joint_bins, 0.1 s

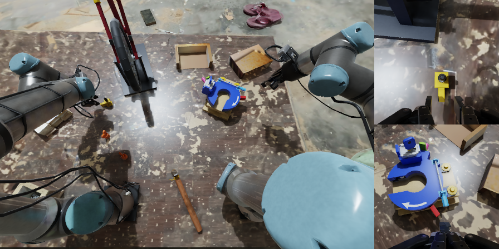R joints 58 -96 116 -112 -70 96, 485 -347 218, 21 27 -94, 78 -62 0, 0. L joints 101 -76 119 -137 -105 -103, 485 462 73, 10 -24 -97, -92 -39 0, 37. Camera 82 12 780, 36 -3 -93, -1 -100 2

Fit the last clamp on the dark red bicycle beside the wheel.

128 128 128 128 128 128 1 127 131 129 123 128 127 110
